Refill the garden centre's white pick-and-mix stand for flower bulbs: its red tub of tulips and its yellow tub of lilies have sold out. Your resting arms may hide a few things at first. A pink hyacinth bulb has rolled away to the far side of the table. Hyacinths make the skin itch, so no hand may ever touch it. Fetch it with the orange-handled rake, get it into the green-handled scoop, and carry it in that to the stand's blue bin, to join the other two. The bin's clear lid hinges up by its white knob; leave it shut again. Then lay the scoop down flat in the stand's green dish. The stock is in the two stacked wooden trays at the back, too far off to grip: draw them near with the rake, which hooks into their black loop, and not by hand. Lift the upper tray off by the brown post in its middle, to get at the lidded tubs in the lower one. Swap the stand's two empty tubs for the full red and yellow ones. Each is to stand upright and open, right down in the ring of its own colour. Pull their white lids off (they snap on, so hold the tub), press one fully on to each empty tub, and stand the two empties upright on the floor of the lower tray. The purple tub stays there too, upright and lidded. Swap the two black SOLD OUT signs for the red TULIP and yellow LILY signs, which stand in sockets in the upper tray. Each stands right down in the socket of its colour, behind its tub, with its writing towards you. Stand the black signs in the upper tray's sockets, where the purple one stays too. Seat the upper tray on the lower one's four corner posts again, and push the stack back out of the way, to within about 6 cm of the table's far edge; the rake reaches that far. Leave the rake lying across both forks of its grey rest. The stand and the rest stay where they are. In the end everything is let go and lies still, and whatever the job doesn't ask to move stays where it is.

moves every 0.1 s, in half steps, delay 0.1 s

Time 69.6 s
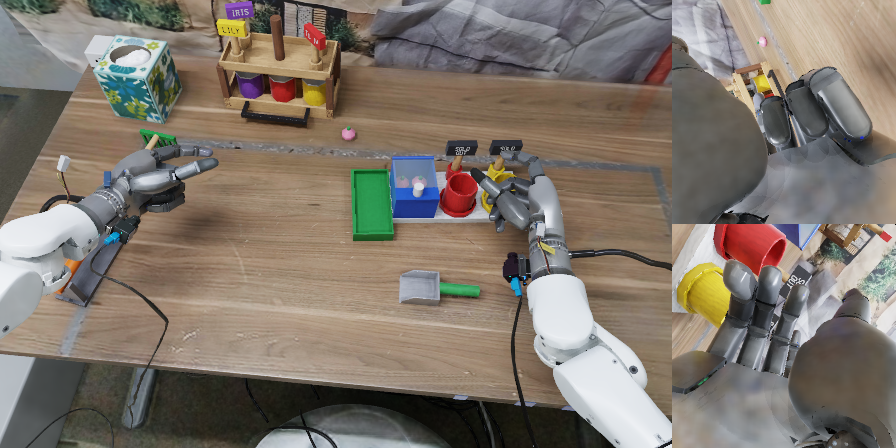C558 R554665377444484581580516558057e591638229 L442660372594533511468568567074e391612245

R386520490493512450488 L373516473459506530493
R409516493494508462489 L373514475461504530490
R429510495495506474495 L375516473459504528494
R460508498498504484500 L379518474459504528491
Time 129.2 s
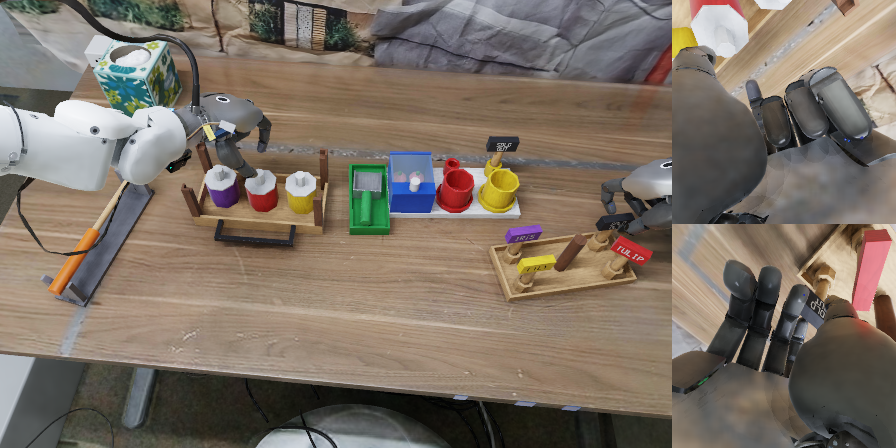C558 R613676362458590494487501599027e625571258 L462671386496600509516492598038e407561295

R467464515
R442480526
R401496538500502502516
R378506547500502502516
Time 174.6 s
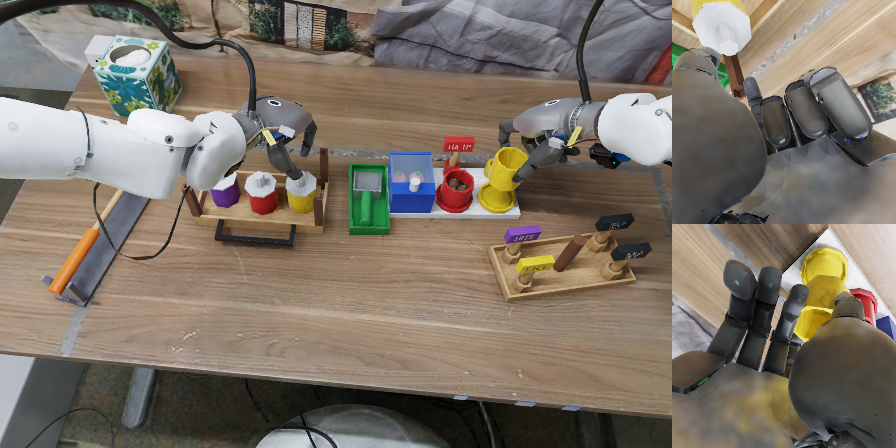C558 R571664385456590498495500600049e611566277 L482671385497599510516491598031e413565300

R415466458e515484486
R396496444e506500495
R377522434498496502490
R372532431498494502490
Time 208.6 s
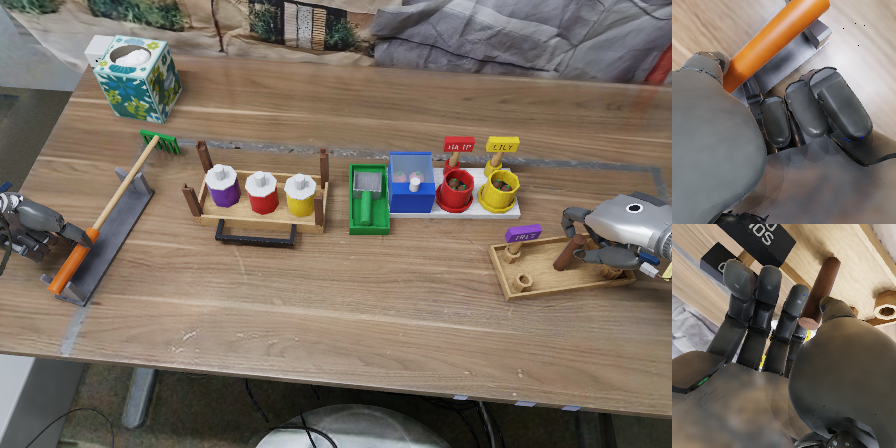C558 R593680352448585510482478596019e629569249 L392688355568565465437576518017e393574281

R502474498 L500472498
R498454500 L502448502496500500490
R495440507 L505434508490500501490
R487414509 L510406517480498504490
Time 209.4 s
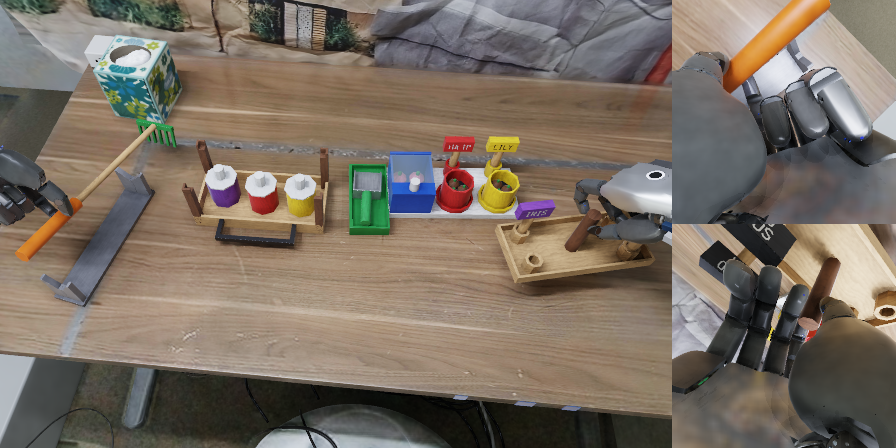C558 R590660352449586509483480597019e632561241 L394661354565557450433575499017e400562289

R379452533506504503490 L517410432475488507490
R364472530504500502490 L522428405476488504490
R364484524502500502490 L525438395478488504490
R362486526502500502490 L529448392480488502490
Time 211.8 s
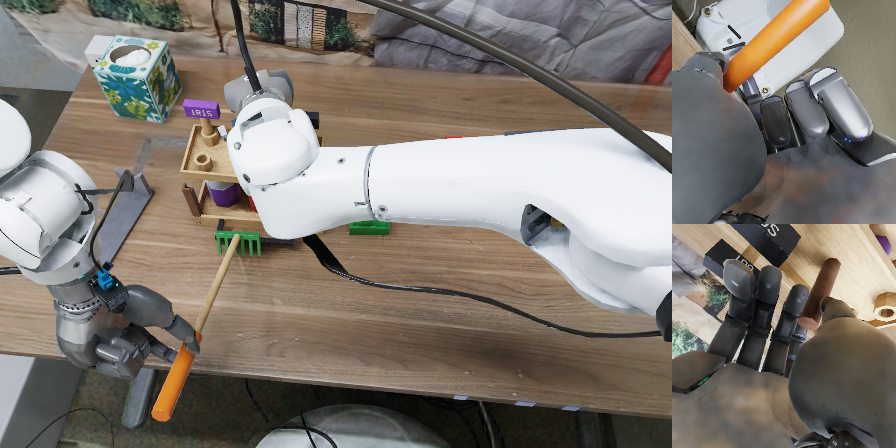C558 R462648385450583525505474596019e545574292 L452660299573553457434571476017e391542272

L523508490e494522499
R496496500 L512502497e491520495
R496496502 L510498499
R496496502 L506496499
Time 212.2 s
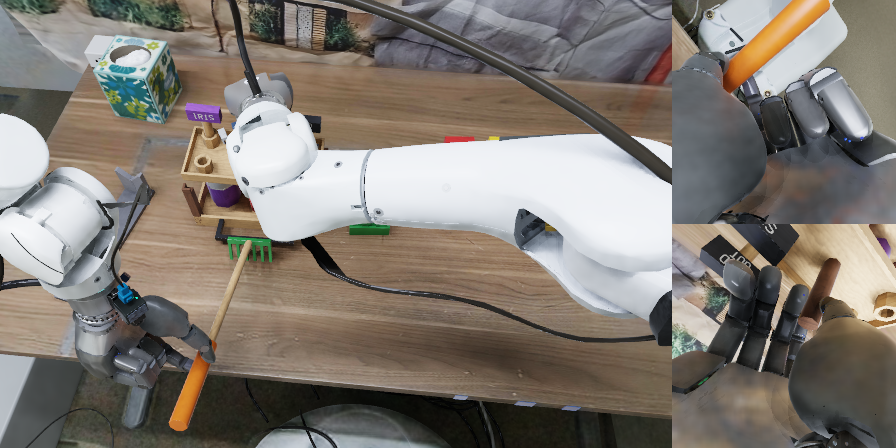C558 R462649385450583525505474596019e545575292 L456662297573553457434571476017e391545273

R498496500 L502498500
hold
hold
hold
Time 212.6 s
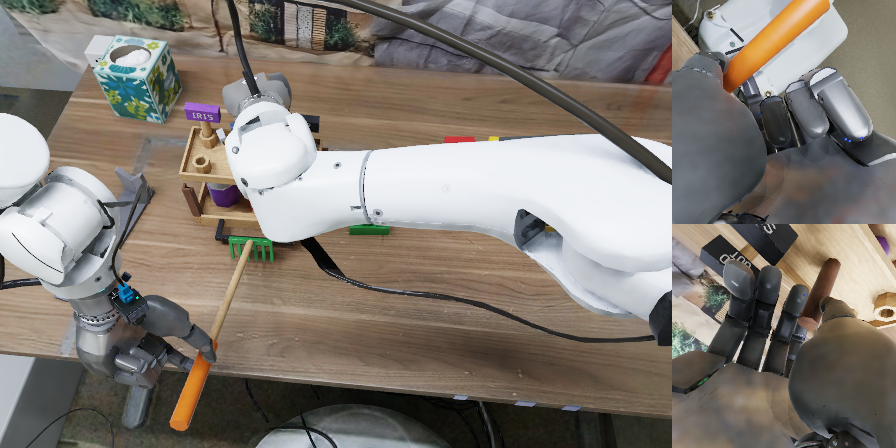C558 R462649385450583525504473596019e544575292 L456662297573553457434571476017e390545273

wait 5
R500506502502502498490
R498512502
R496518500
R498518498
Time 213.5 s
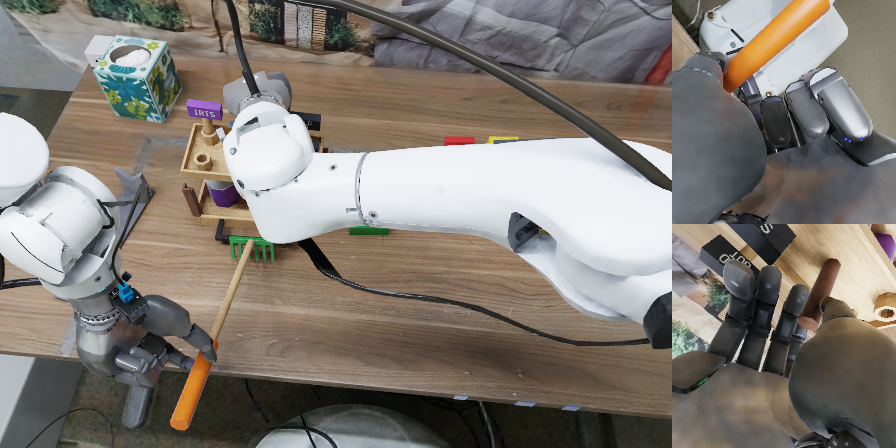C558 R462649386451583527505472596019e543576291 L456662297573553457434571476017e390545273

R498516500
R498516498
R501514492
R505510487
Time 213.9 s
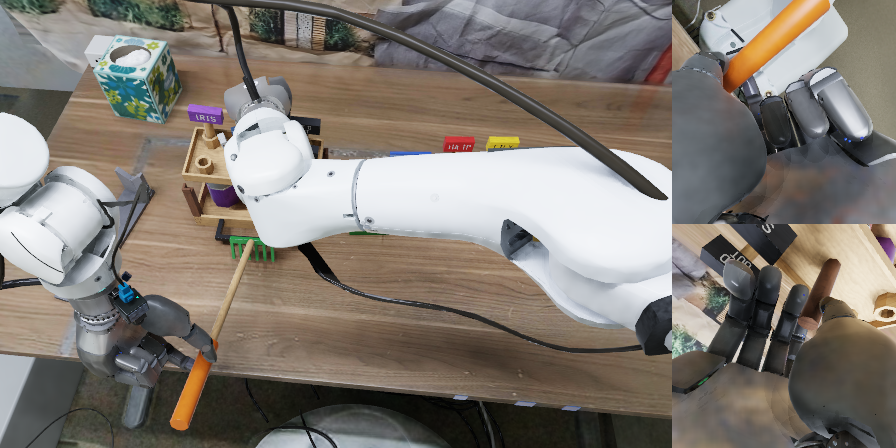C558 R462651386451583527505472596019e543577291 L456662297573553457434571476017e390545273

R507506489
R504506498496500498490
R498506504
R497510506494500497490e489512495
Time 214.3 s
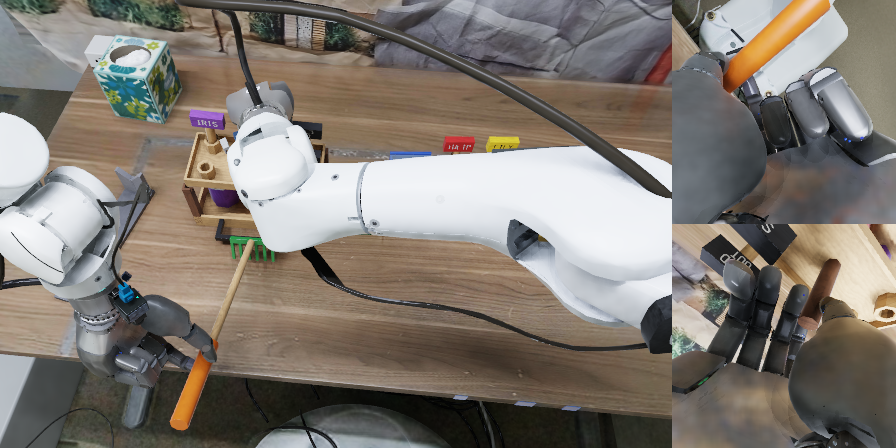C558 R463652385451583526505473596019e543578291 L456662297573553457434571476017e390545273

R496516504494500497490e487514493
R496516498494500501490
R498516498494500499490
R498518502492500497490
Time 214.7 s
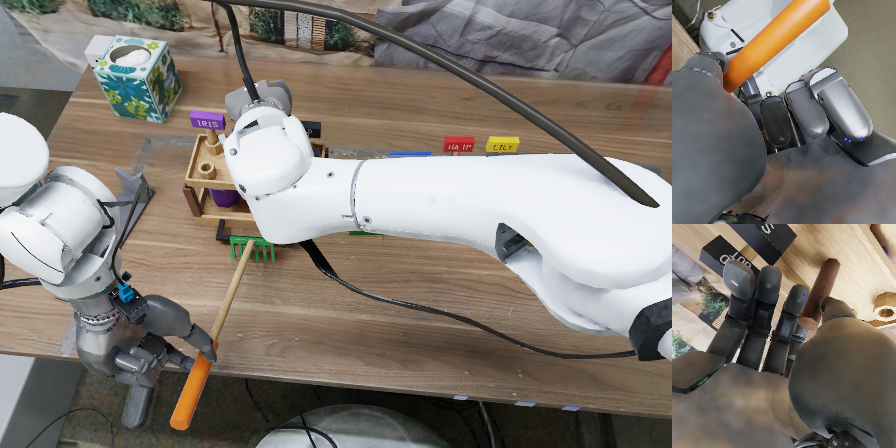C558 R462654386452585523504477597019e541579290 L456662297573553457434571476017e390545273

R498514502
R498506500
R500506498
R500506496
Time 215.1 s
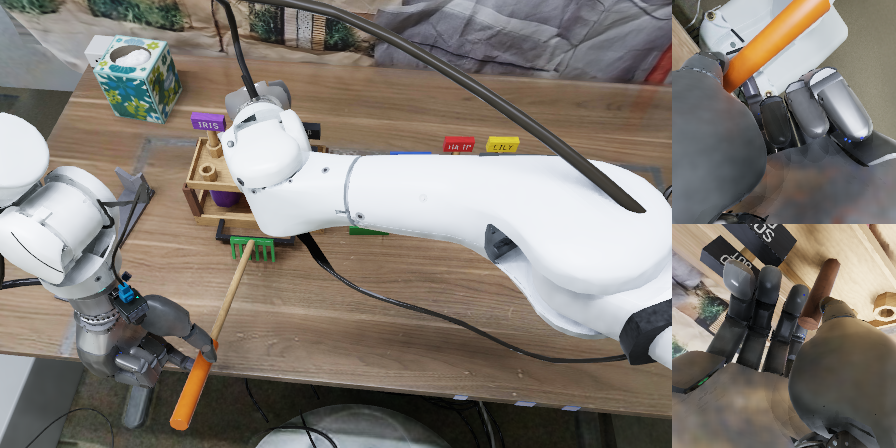C558 R462655386453586521504479598019e540579290 L456662297573553457434571476017e390545273

R500504496
R500504498
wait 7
R500502498500500500526
R500502498500500500526
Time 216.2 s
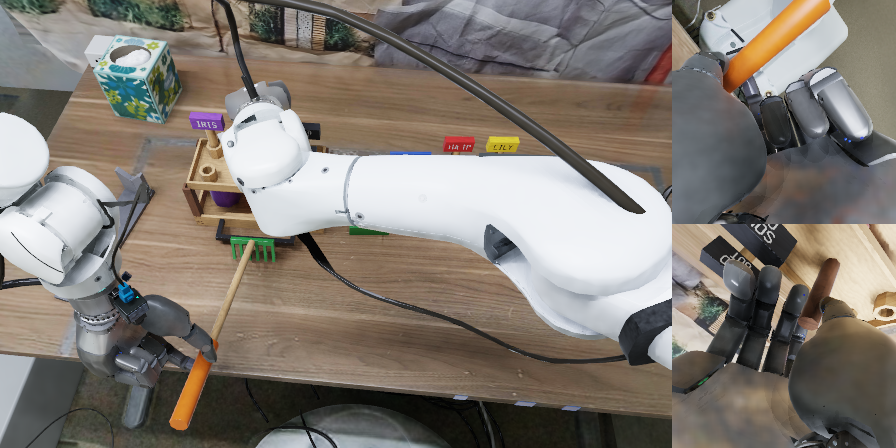C558 R462656386453586521504479598019e540579290 L456662297573553457434571476017e390545273

R500502498500500500520
R500496502
R500496502
R500496502
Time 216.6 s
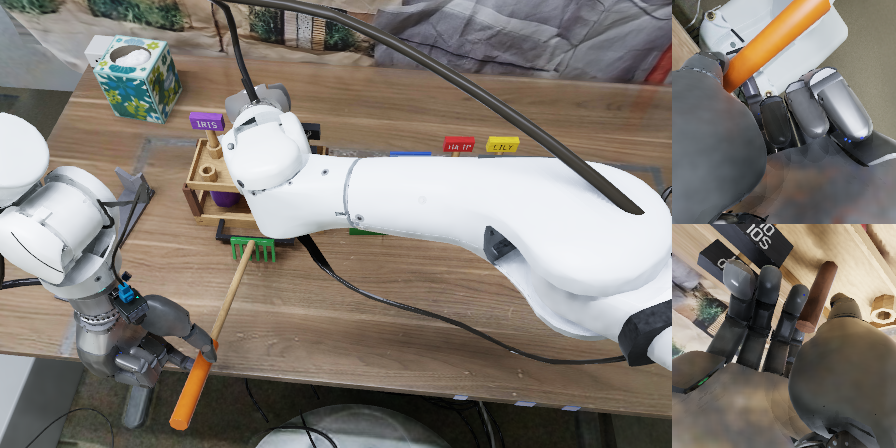C558 R462656386453586520504479598040e540579290 L456662297573553457434571476017e390545272

R500496502
R498480498
R495462494
R493444493 L502512504504498500490
R493434495 L505524510508496497490
R513444491500498502500 L505532510508496497490
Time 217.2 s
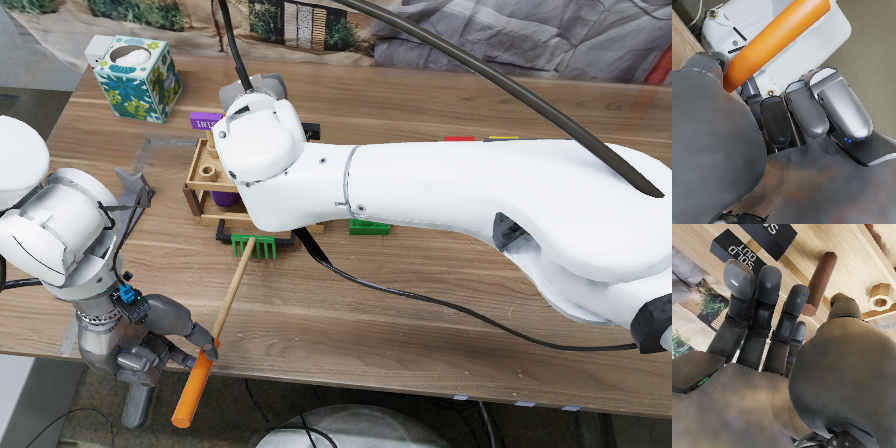C558 R461649384454586520504479598040e542575291 L456663298573554459434572478017e390546272

R533460487 L505532510506496497490
R566478479498498504500 L506518516
R581484469499496508500e622492518 L504506520
R603490461499494508500e648498509 L502508538504500500490e510508519
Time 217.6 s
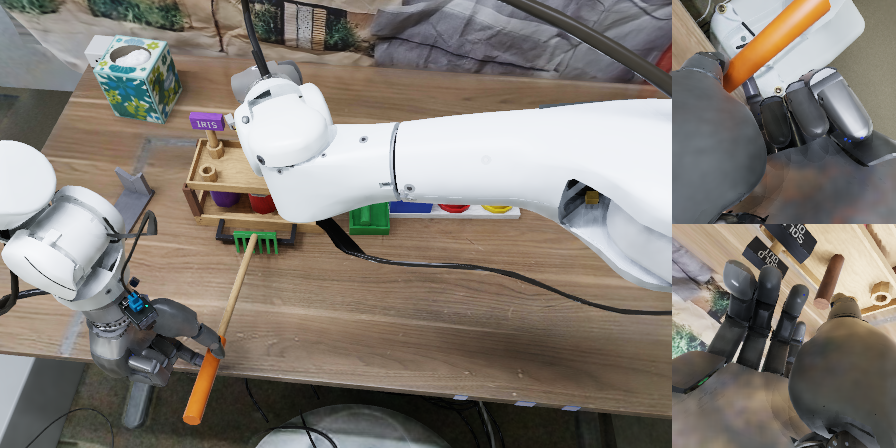C558 R471642380451585519502479598040e558569294 L457668301575554462436574479017e390549273

R612496454497494510500 L503516552508500499490e510514523
R621498447497492510500 L503520568510500499490
R629494448497492510500 L504522574510500501490
R631494448497492510500 L504524578512498501490
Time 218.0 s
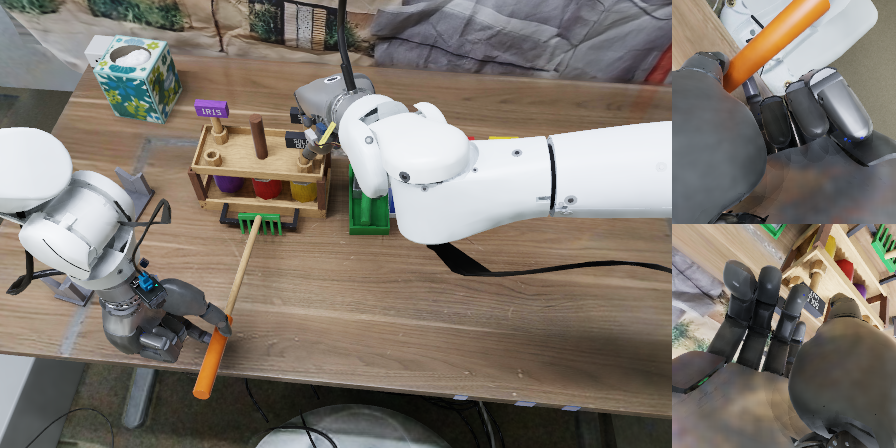C558 R490641372445582516499480598040e583568291 L458671310575555464437575482017e392551278

R633494448497494510500 L504526576512500501490
R635496446497494510500 L503528572512500499490
R635496446499494508500 L504528574514500499490e517524526
R637496448497494508500 L503528572514498499490e517528524
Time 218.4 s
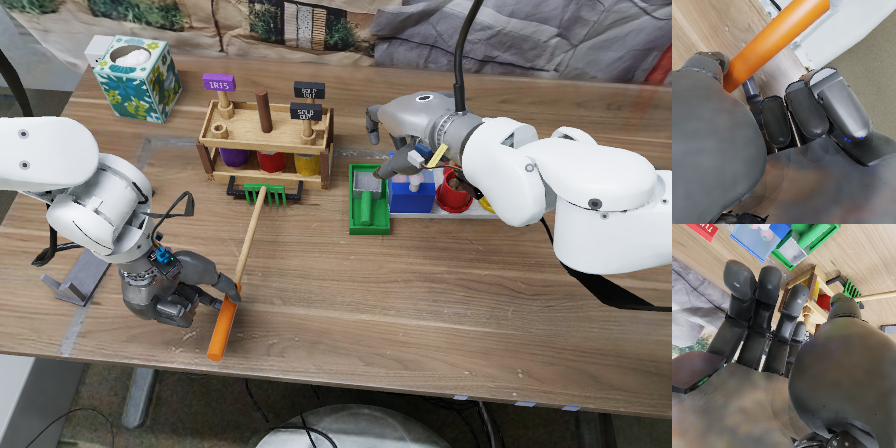C558 R515639362438578512494481598040e611566275 L459675324575557468437577489017e397552285

R637498448497494510500 L505528572514498499490
R636498452497496510500 L505530572514500501490
R634500450495498511500 L504530574512500501490
R609498461497498508500 L505530572512500499490
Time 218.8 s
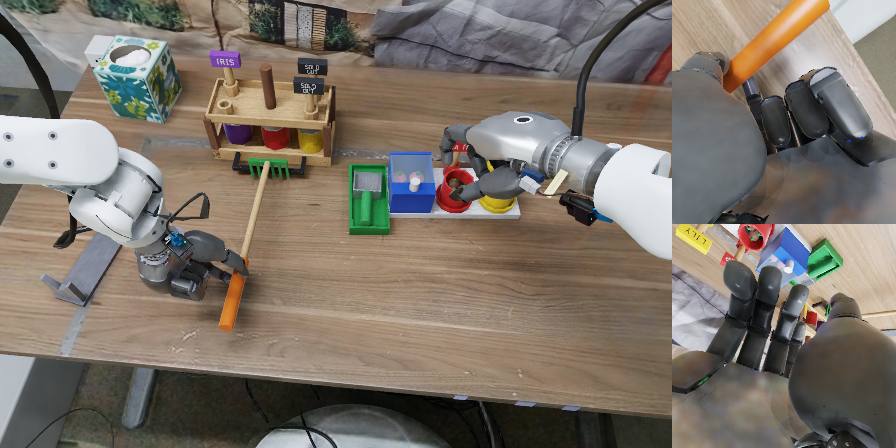C558 R539638351432573507489481598040e629566250 L460681338576560474437578496017e401557289

R590498475 L504530574514500499490e520534522
R560498482498500504500 L503530572514500499490
R545500485 L506528574512498499490
R541500488500500502500 L508520576510498499490
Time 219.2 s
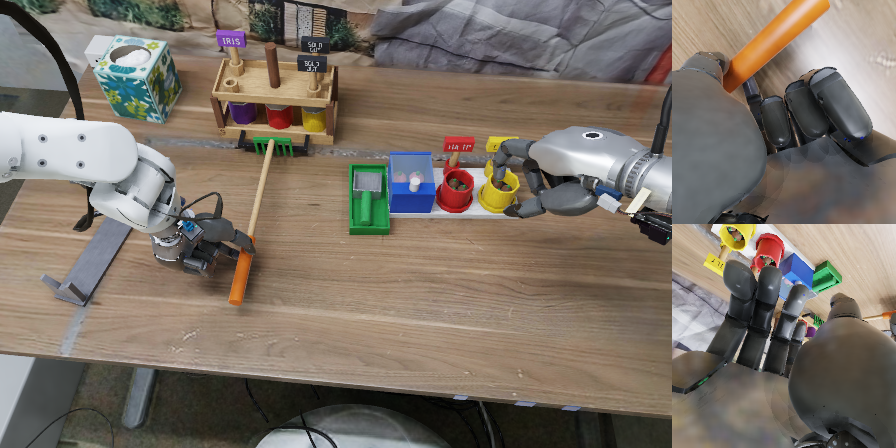C558 R554637346429571505489482598040e633567233 L461688353577561479438579503017e407563295

R541498488500498502500 L506514578508500499490
R545496487 L504508580
R547496489500500502500 L502504582
R535496490 L502502574
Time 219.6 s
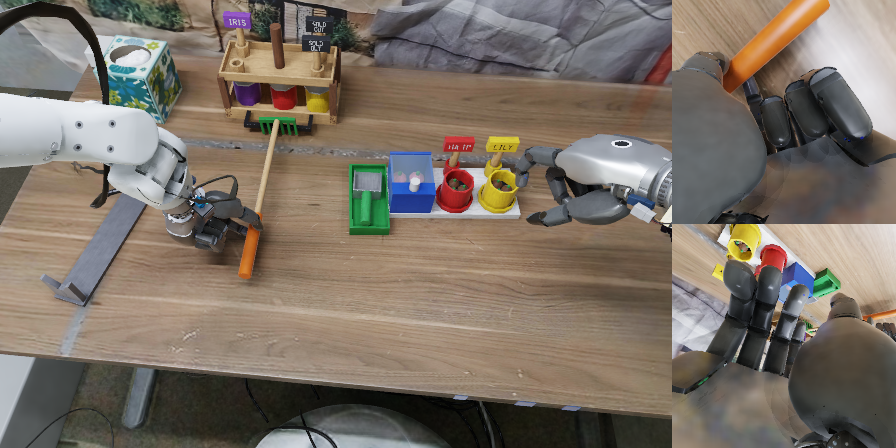C558 R561637343428569503487482598040e633563229 L463690367577561480439579505017e415568301

R526496495500500502500 L501500564
R512496499 L500502542
R506498501 L499500528e513516505
L498494504e489504495
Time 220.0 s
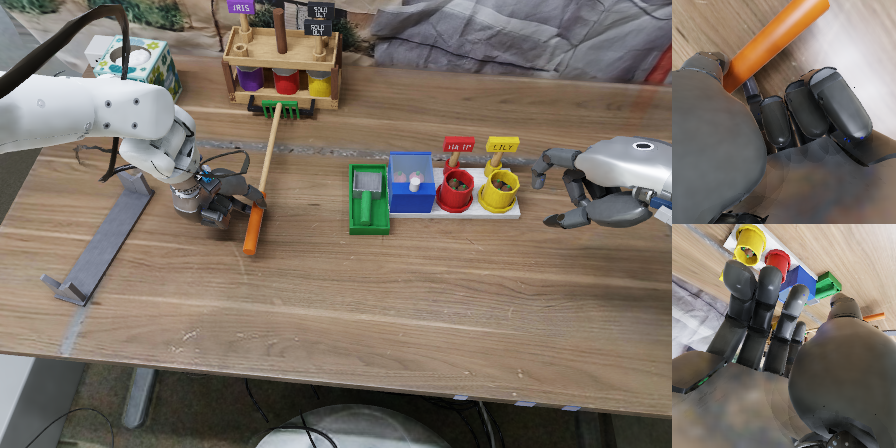C558 R564637342428569503487482598040e633561227 L463690376576562480438578506017e421570304

L501488488
L500484478
L502482476
L500488482
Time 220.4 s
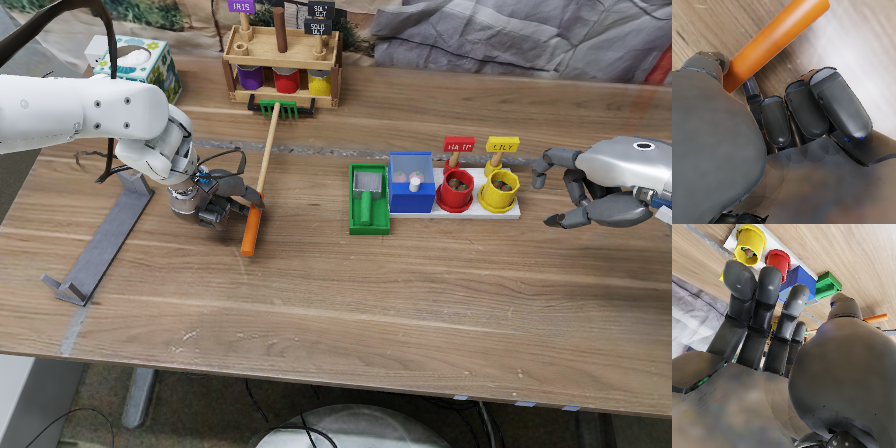C558 R564637342428569503487482598040e633561227 L463688373577561481439579506017e418570302

L499494488
L497498494
hold
hold
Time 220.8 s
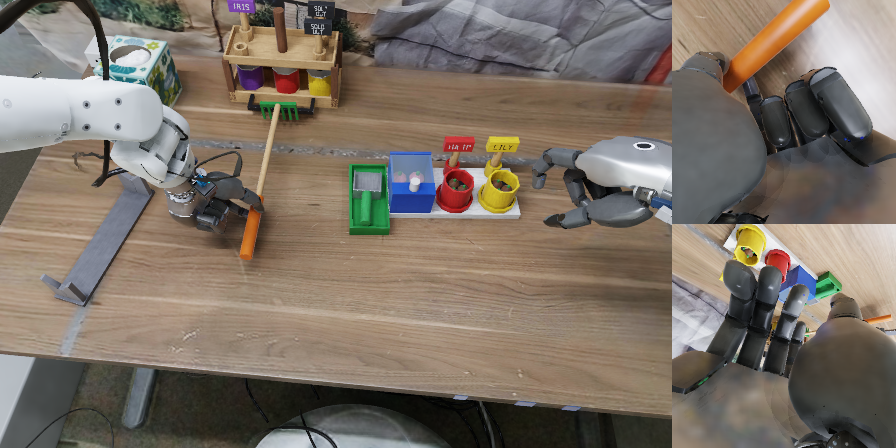C558 R565637342428569503487482598040e633561227 L463686370577561481439579506017e415568301

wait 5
L484498498502502500490
L467494493
L434490485500504500490
L413488477498508500490
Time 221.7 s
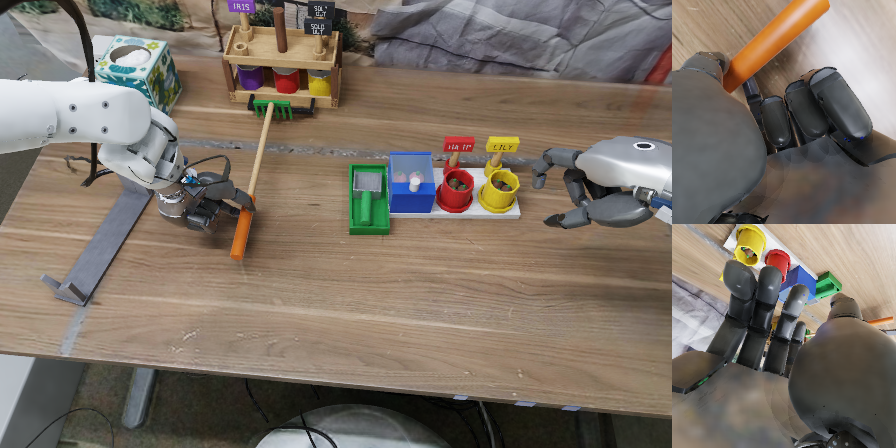C558 R565637342428569503487482598040e633561227 L456685369576561480439579509017e411566298

L395486475498508502490
L395486475498506500490
L397484474498506500490
L395484475498506500490
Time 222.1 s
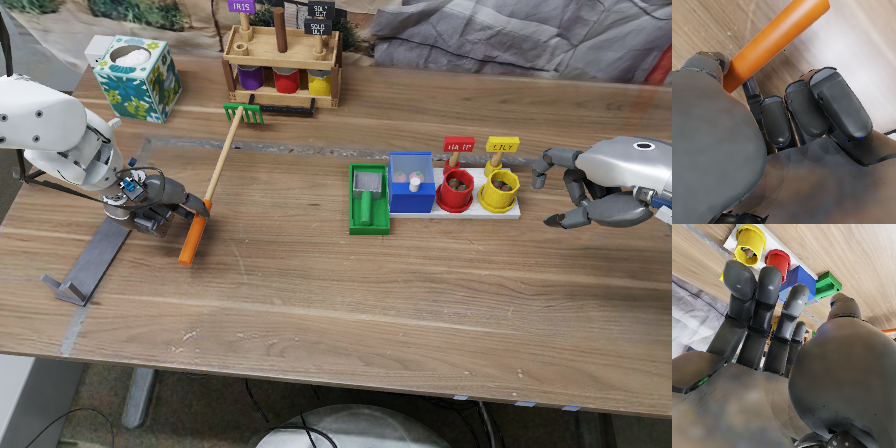C558 R565637342428569503487482598040e633561227 L438683365574562475439578511017e404564293

L393484477500506500490e460502460
L393484479500506500490e462506460
L397484480500506498490
L399484480500506500490
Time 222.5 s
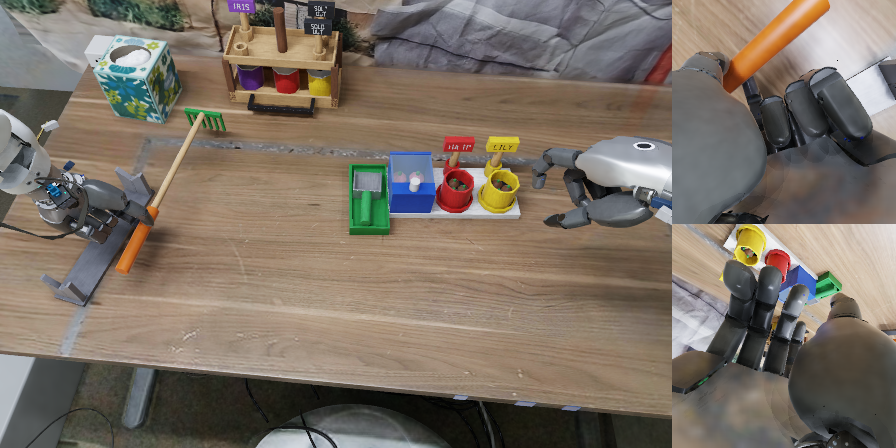C558 R565637342428569503487482598040e633561227 L417680360572562470439578515017e396563286

L395486481500506500490
L395490477498506500490
L418500482
L438512486500502502490
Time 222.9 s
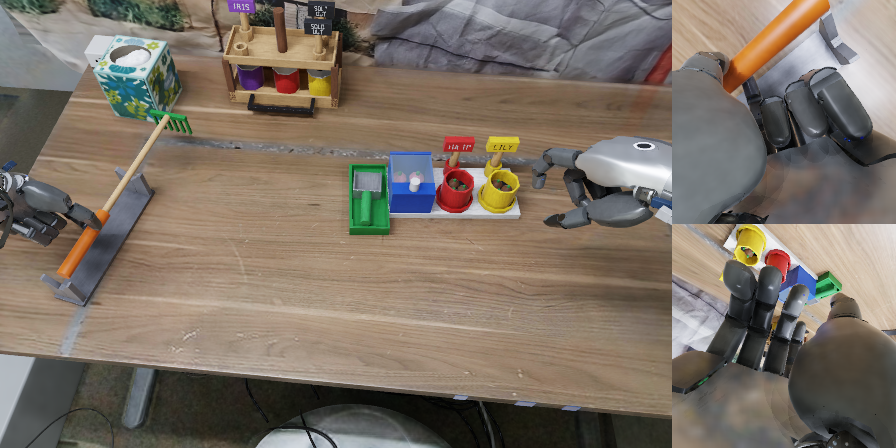C558 R565637342428569503487482598040e633561227 L398677356571562466440578518017e394565282

L471528491
L487540495
L502544498
L502540500
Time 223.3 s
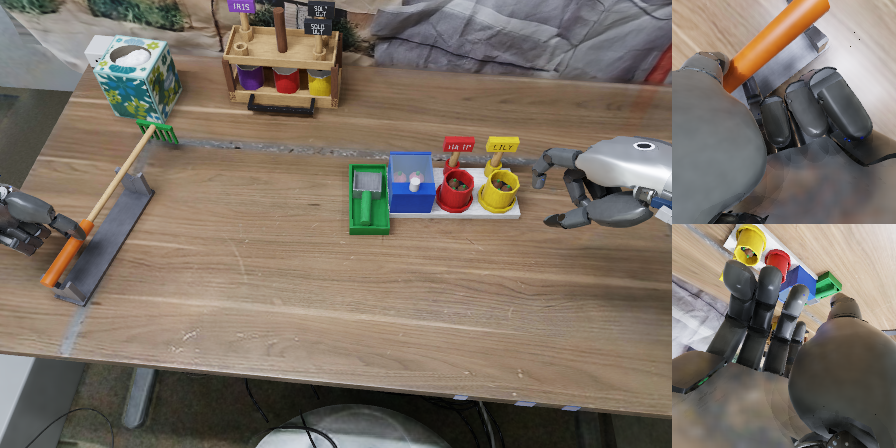C558 R565637342428569503487482598040e633561227 L392683355570562466440578518017e394569283

L498530500
L498522500
L500510502500500500528
L502504500500500500528
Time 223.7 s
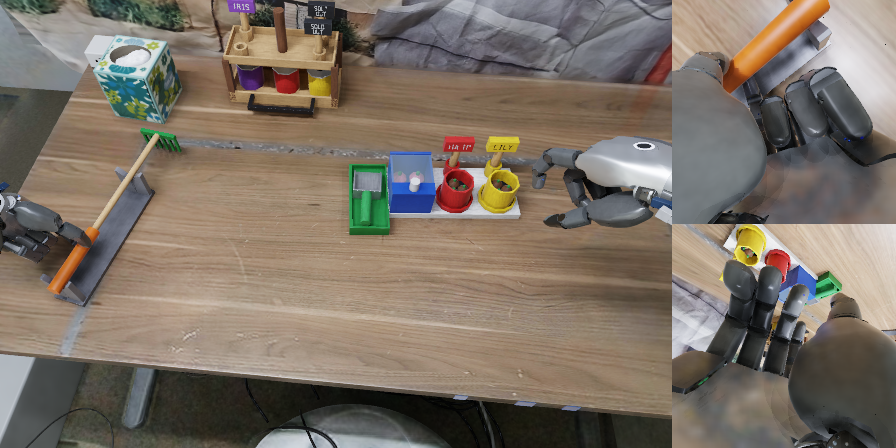C558 R565637342428569503487482598040e633561227 L392688355570562466440578518017e396573284

L502502500500500500521
hold
hold
hold
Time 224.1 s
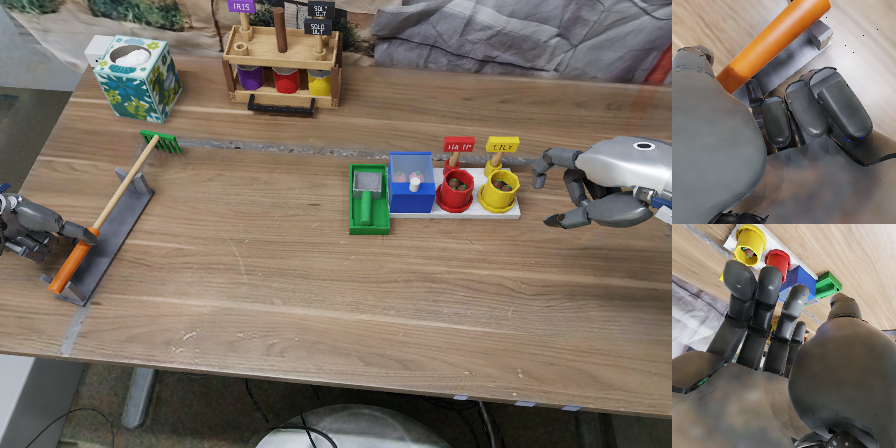C558 R565637342428569503487482598040e633561227 L392688355570562466440578518040e396573285

hold
L490492501
L478484504498500498500
L465472510
L455466513498502500500
L452452507
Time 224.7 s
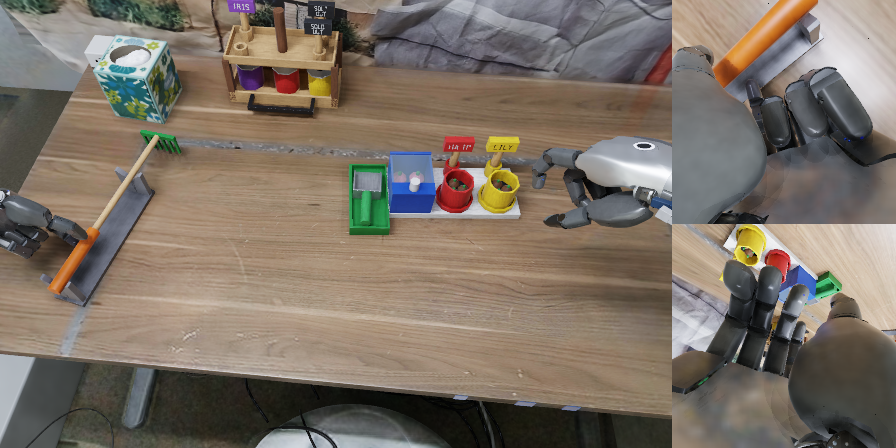C558 R565637342428569503487482598040e633561227 L388684356571561465441579518040e397574285

L454444501
L465448496
L475458495
L487474493
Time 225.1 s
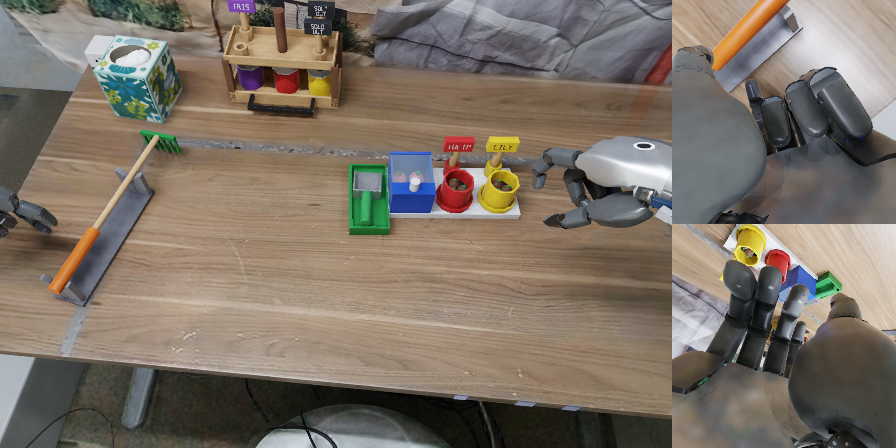C558 R565637342428569503487482598040e633561227 L380674356570561464441579518040e396571285

L493484495
L498494496
hold
hold
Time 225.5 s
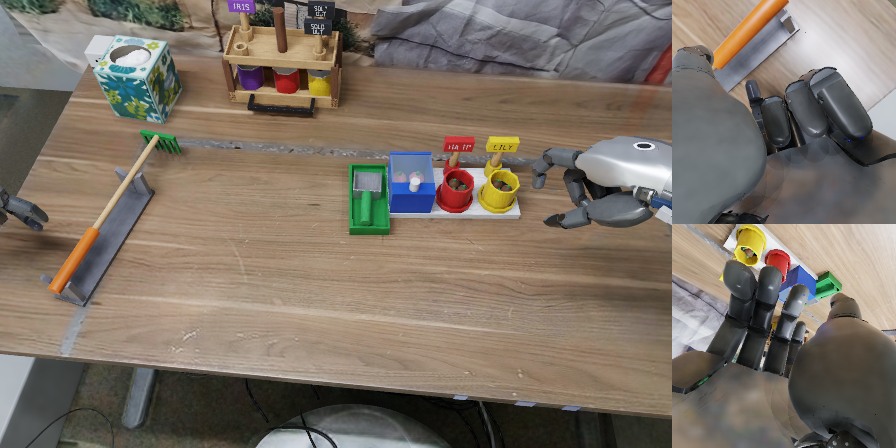C558 R565637342428569503487482598040e633561227 L379672355571561464441579518040e395569284

hold
hold
hold
hold
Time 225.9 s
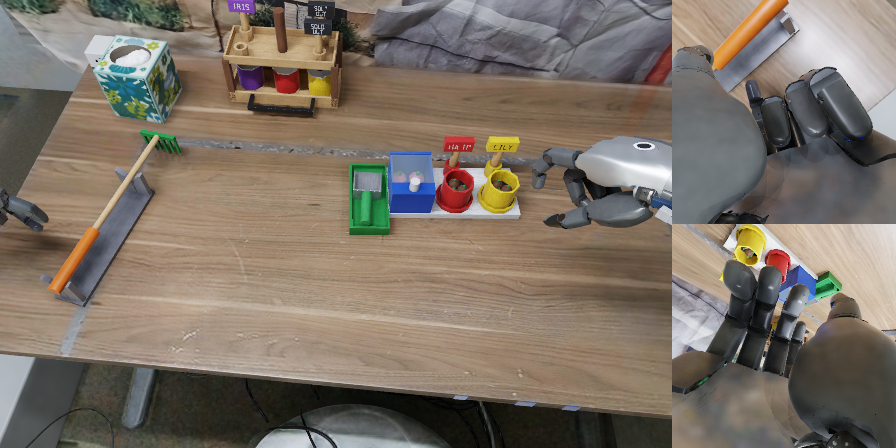C558 R565637342428569503487482598040e633561227 L379672355571561464441579518040e395569284

hold
hold
hold
hold
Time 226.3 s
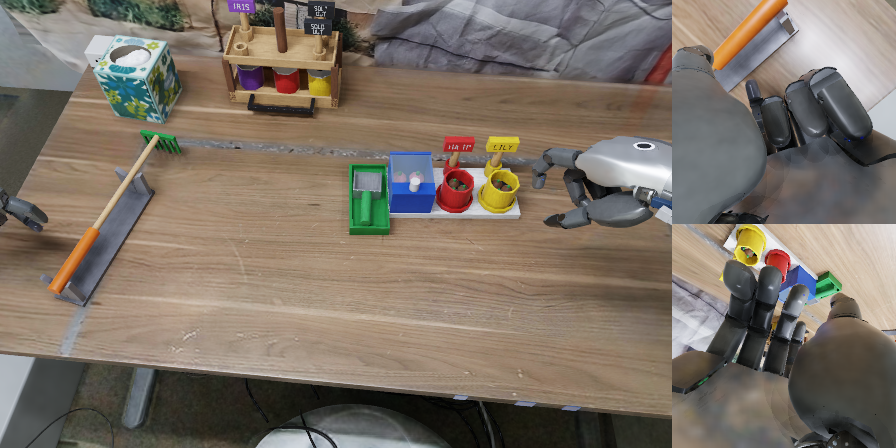C558 R565637342428569503487482598040e633561227 L379672355571561464441579518040e395569284

hold
hold
hold
hold
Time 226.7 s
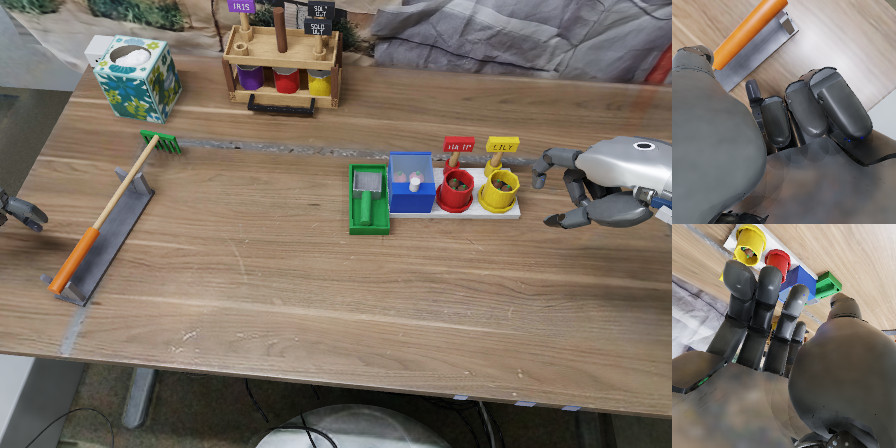C558 R565637342428569503487482598040e633561227 L379672355571561464441579518040e395569284

done
